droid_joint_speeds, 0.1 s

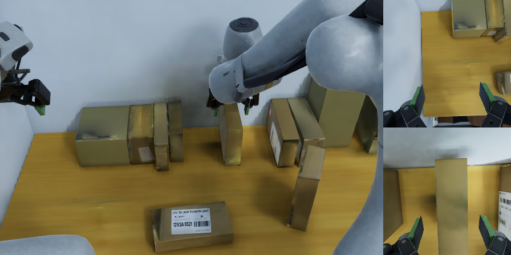R joints 16 21 2 -117 -10 151 26, 634 -120 136, 26 0 -96, 0 -100 0, 87. L joints 6 -62 6 -161 1 126 10, 350 367 381, 46 0 -89, 2 -100 1, 88. Camera -330 53 892, 77 -4 -64, -6 -100 0

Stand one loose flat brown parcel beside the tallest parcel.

[-0.07, -0.43, 0.05, -0.01, 0.27, -0.63, -0.19, 0.00, 0.00, 0.00, 0.00, 0.00, 0.00, 0.00, 0.00, 0.00]
